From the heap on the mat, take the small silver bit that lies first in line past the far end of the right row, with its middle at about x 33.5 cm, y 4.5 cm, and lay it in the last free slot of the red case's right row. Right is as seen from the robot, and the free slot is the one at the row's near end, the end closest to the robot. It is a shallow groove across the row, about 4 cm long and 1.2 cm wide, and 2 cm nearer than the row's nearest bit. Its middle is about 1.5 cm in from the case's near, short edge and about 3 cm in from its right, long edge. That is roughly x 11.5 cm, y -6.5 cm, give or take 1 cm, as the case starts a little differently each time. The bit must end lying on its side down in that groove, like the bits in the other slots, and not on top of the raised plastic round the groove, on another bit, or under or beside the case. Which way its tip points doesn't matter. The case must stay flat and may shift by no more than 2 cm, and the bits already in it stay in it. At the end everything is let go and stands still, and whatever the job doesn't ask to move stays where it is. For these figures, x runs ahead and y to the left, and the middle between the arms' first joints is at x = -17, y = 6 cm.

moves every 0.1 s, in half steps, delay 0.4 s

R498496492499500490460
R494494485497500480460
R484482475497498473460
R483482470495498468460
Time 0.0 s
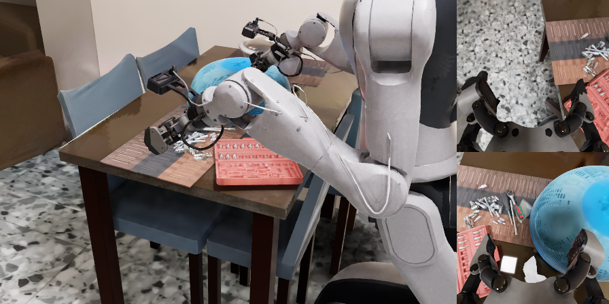C530 R515638612423559523529499596121e631632574 L467631500431560541552502585121e575628442

R477476467498498467460
R476478466498500467460e450324811
R499498493508500452465e426262793
R508504514511506444479e399250702
R504498521510512446492e383270616
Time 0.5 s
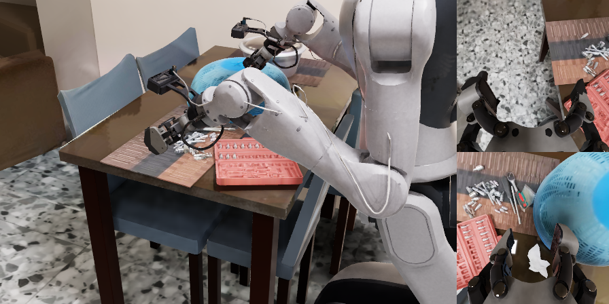C530 R511636602438576516528502596047e616625588 L467631500431560541552502585121e575628442

R493490512509512448500e375296556
R481486501508512449500e372324508
R470484488507510456500e376356472
R461486476505508466500
R463500463500510468500
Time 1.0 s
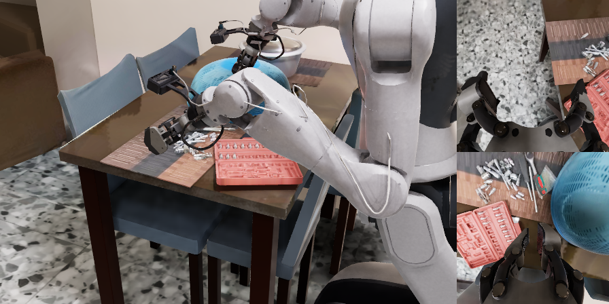C530 R510637593465593513524496597013e599593624 L467631500431560541552502585121e575628442

R465516453495514468500
R461522451496518470500
R461534451495522476500
R459540454495526484500
R474534465497518489500
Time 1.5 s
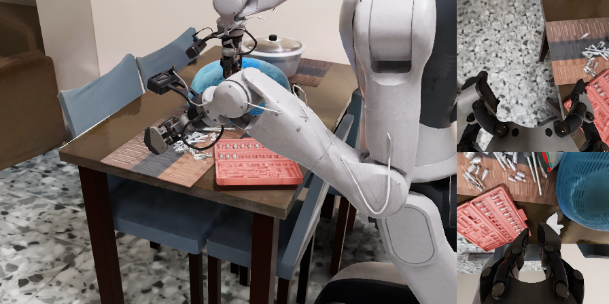C530 R505638586503599512530487595013e573566616 L467631500431560541552502585121e575628442

R476540468496520495500
R471550466496528500500
R480544470496524500500
R481546469496524503500e488520464
R474556472498532508500e493526467
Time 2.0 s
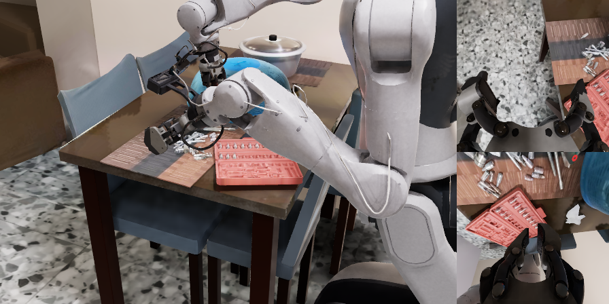C530 R496646575521598504547487587013e557566595 L467631500431560541552502585121e575628442

R486542488502520505500
R489542482501520507500
R479546479503528511500
R487538495508518507500
R485532503511518509500
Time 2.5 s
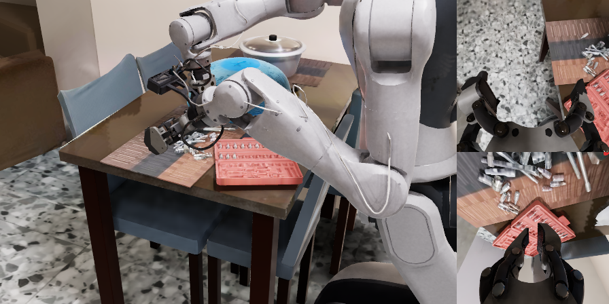C530 R491657569517598497566491575013e554572586 L467631500431560541552502585121e575628442

R486532501510518510500
R490528501510514508500
R494524499506510506500
R497518498504506505500
R499516497503506502500
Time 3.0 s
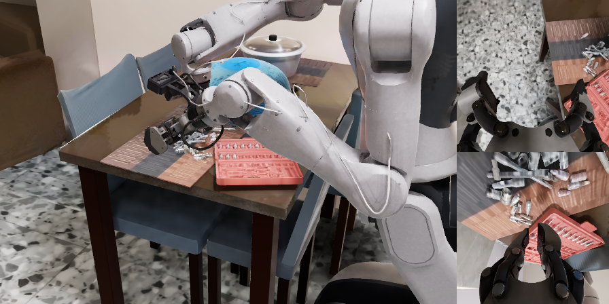C530 R487667565509599495580496560013e553572581 L467631500431560541552502585121e575628442

R500514496503506502500
R497514498505506503500
R497514496503506504500
R497516496503506504500
R500512496
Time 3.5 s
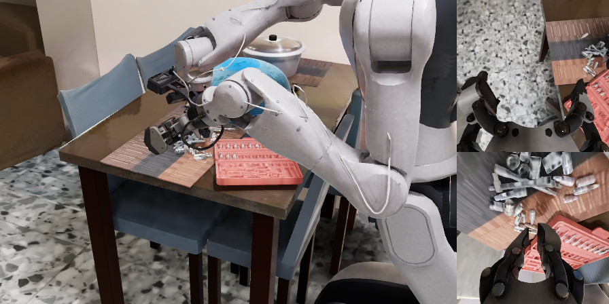C530 R485671564504600498585497553013e552572579 L467631500431560541552502585121e575628442

R502508497
hold
hold
hold
hold
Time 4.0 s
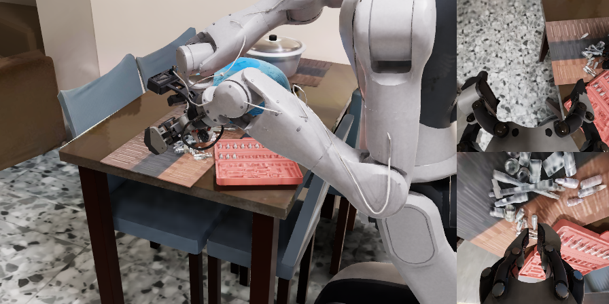C530 R484674564501600501587499549013e552574578 L467631500431560541552502585121e575628442

R503510499500502500500
R506518501501504498500
R506518501
R503516502
R502514501
R501516498
R500516500
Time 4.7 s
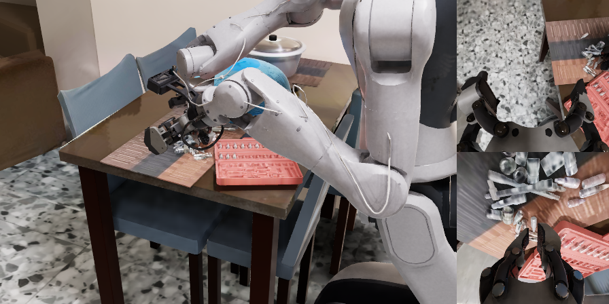C530 R485676564502600501588498547013e553575577 L467631500431560541552502585121e575628442

R500514500
R500508500
hold
hold
hold
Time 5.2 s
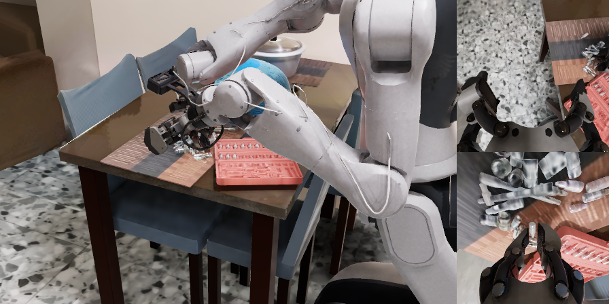C530 R485680564502600501588498547013e553578575 L467631500431560541552502585121e575628442

hold
R500502500500500500487
R500500500500500500487
R500500500500500500492
R502500501500500500492
R502500501500500500493
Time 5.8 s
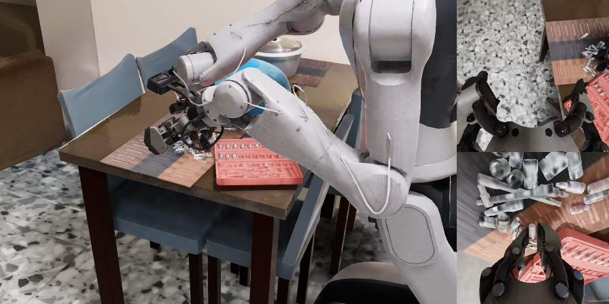C530 R485681564502600501588498547011e553579574 L467631500431560541552502585121e575628442

R500484500
R500468500
R505446503
R513432505
R509452509
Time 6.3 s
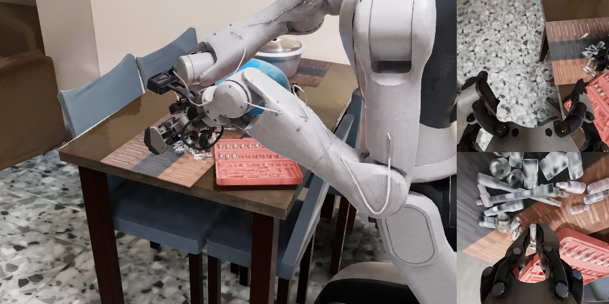C530 R485680564502600501588497548008e553578575 L467631500431560541552502585121e575628442

R501478507
R501496503
hold
hold
hold
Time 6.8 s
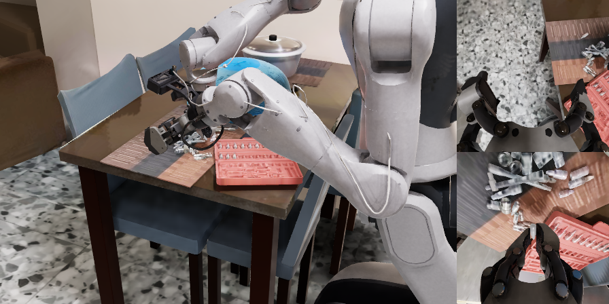C530 R487670564502600501588498547008e552567582 L467631500431560541552502585121e575628442

R516494504500504500493
R532492504500508500493
R558486503498512499493
R579484503498516499493e522432556
R602486506498520499493e528422557
R613488519503522499493
R621492517501524498493
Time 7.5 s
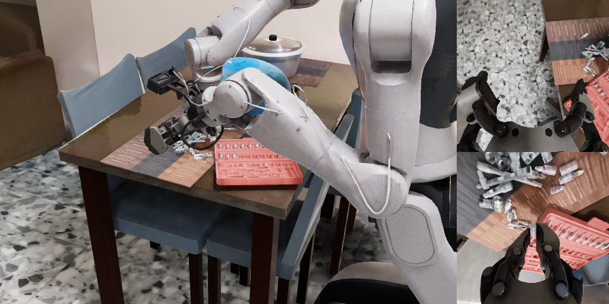C530 R492669564502600501590497544008e554563587 L467631500431560541552502585121e575628442

R621496513501526498493
R623502509501526498493
R623508509499524497493
R608514508499518497493
R592516508499516497493e534516546
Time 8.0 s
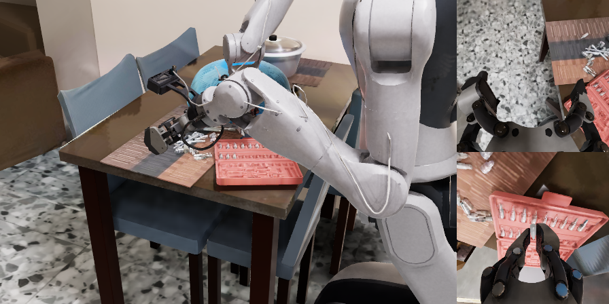C530 R517667566502600500597498524008e561549602 L467631500431560541552502585121e575628442

R566516505498510499493e526520535
R547518499
R523510499
R510504499
hold
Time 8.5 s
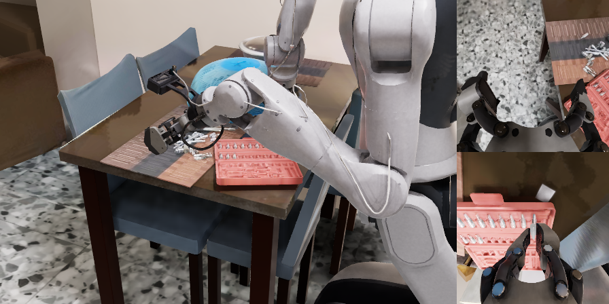C530 R544670568502600500600498505008e570547612 L467631500431560541552502585121e575628442

hold
R500508500
R500514500
R498516499
R498516499
R498510499
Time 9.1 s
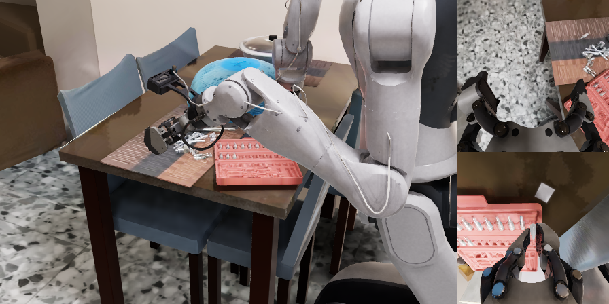C530 R547672568502600499600498505008e571548614 L467631500431560541552502585121e575628442

R500510500
R500514500
R500510500
R501504498
hold
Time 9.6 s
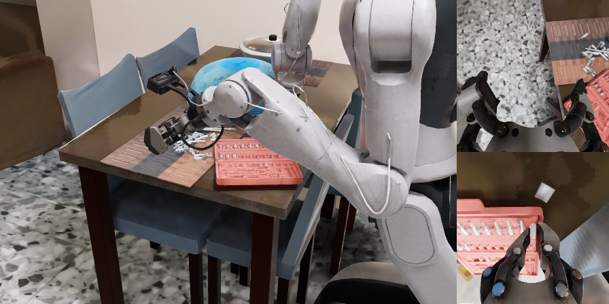C530 R547675568502600499600498505008e570551614 L467631500431560541552502585121e575628442

hold
R500500500500500500514
R500500500500500500508
hold
hold
hold
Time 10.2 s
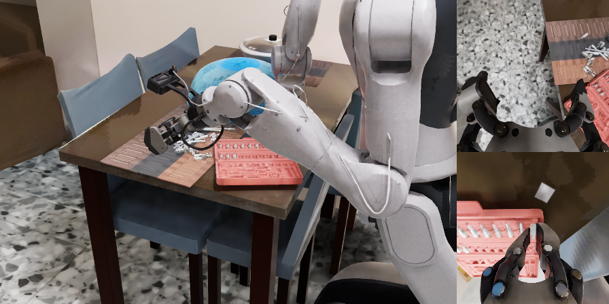C530 R547676568502600499600498505010e570552613 L467631500431560541552502585121e575628442

hold
R500488500
R500476500
R497454501500500500540
R496436500500500500540
R493430501501500503540
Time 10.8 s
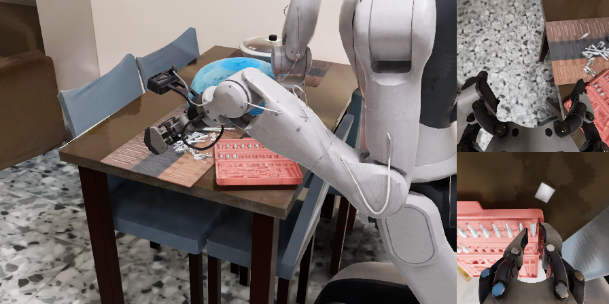C530 R547676568502600499600498505016e570551614 L467631500431560541552502585121e575628442

R495432502501500503540
R497460501499500502540e522484514
R496484500499500502540e512502511
R500498500500500500530
R501500498500500500517
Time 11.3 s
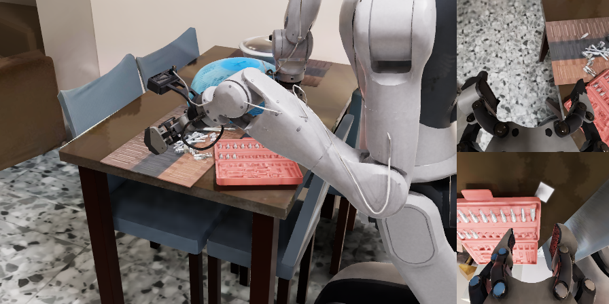C530 R547664568503600500600497505067e574543615 L467631500431560541552502585121e575628442

R501500498500500500505
hold
hold
hold
hold
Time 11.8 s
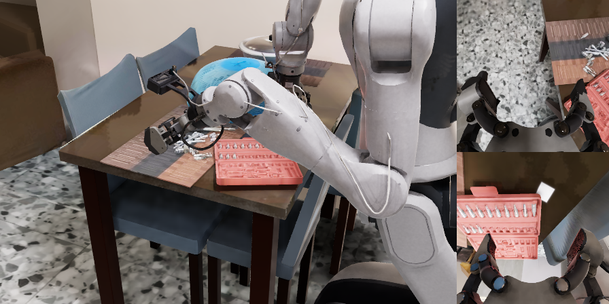C530 R547660568502600500600498505120e576541617 L467631500431560541552502585121e575628442

hold
hold
hold
hold
hold
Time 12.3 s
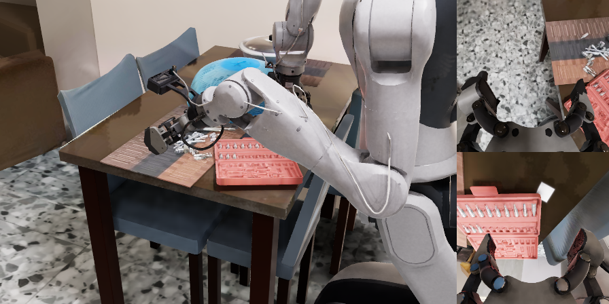C530 R547660568502600500600498505120e576541617 L467631500431560541552502585121e575628442

hold
hold
hold
hold
hold
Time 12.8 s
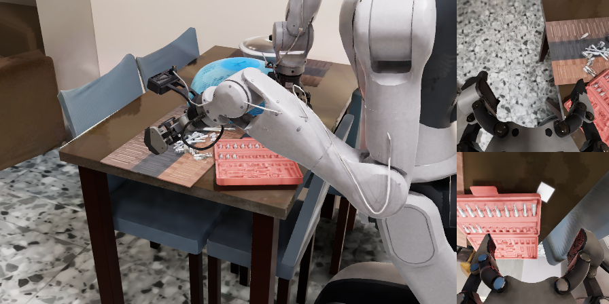C530 R547660568502600500600498505120e576541617 L467631500431560541552502585121e575628442

done
